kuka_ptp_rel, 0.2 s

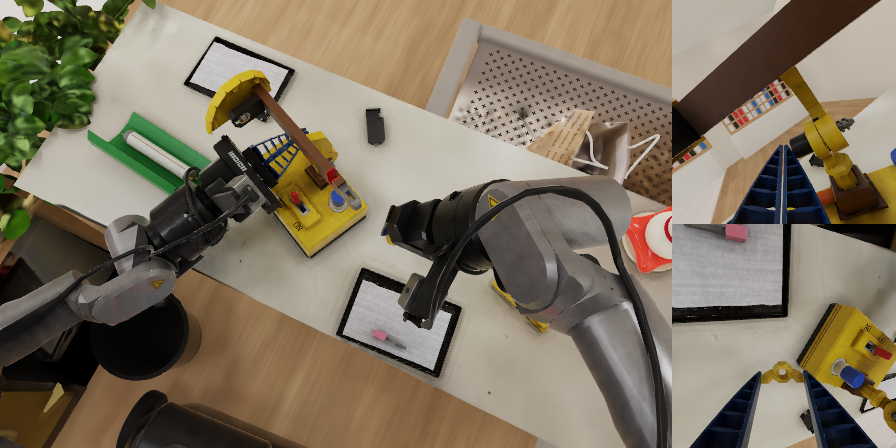R joints -82 -71 80 -88 66 -61 -62, 432 -176 83, 3 38 -93, -3 93 38, 41. L joints -17 19 -33 -91 -138 14 -37, 509 3 123, 83 -52 18, -38 -78 -50, 1. Camera 228 -157 758, 27 10 -96, 35 -94 0

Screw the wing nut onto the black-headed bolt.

R: PTP_REL {A1 12.29, A2 -4.11, A3 -7.92, A4 -1.18, A5 -16.01, A6 10.98, A7 -11.35}
R: GRIP(0.0)
L: GRIP(1.7)
